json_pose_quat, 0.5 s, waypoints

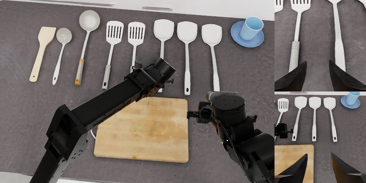R 306 -204 240, 74 1 -68, 1 -100 0, 42. L 473 -15 74, 63 3 -77, 1 -100 -3, 40. Camera 35 1 854, 43 2 -90, 9 -100 2
{"right": {"position": [0.306, -0.204, 0.240], "rotation": [0.002, -0.916, -0.004, -0.402], "gripper": 0.042}, "left": {"position": [0.473, -0.015, 0.074], "rotation": [0.014, -0.941, 0.000, -0.337], "gripper": 0.040}}

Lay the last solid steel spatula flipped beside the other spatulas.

{"right": {"rotation": [0.002, -0.916, -0.005, -0.402]}, "left": {"position": [0.436, 0.170, 0.149], "rotation": [0.000, -0.928, -0.003, -0.374], "gripper": 0.041}}
